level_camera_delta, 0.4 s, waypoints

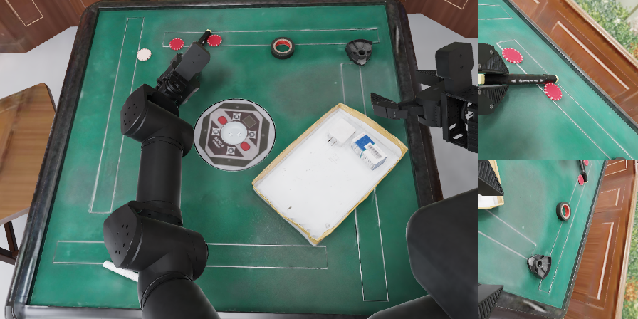R 281 730 516, -37 59 72, 89 0 46, 108. L -180 821 669, -1 55 83, 70 60 -39, 15. Camera 848, -5 90 43, 100 6 0

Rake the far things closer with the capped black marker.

L517505489498513502485
